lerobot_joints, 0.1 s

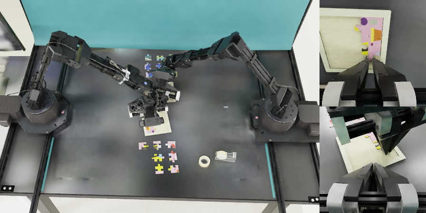R joints -28 50 -6 -117 -84 45, 41 10 15, -89 21 -41, 23 97 1, 0. L joints 0 26 12 1 51 76, 3 44 14, 1 0 -100, -24 97 0, 4. Camera -773 -23 1254, 56 1 -83, 3 -100 0
{"right_j1.pos": -28.2, "right_j2.pos": 49.5, "right_j3.pos": -6.4, "right_j4.pos": -116.8, "right_j5.pos": -83.5, "right_j6.pos": 44.8, "right_grip.pos": 0, "left_j1.pos": -0.4, "left_j2.pos": 26.4, "left_j3.pos": 12.4, "left_j4.pos": 0.7, "left_j5.pos": 51.5, "left_j6.pos": 75.8, "left_grip.pos": 6}

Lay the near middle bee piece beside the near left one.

{"right_j1.pos": -28.4, "right_j2.pos": 49.9, "right_j3.pos": -6.0, "right_j4.pos": -117.9, "right_j5.pos": -82.6, "right_j6.pos": 45.3, "right_grip.pos": 0, "left_j1.pos": -0.9, "left_j2.pos": 26.0, "left_j3.pos": 12.4, "left_j4.pos": 0.7, "left_j5.pos": 51.4, "left_j6.pos": 75.5, "left_grip.pos": 0}
